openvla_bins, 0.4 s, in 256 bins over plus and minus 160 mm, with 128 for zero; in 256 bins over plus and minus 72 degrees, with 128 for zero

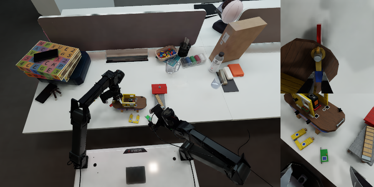R 88 138 913, -48 -13 87, 75 -57 33, 87. L -150 31 1019, 2 49 87, -50 -75 43, 10. Camera 981, -1 -50 -87

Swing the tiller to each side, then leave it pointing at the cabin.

128 128 128 128 128 128 255 130 134 125 128 142 152 0
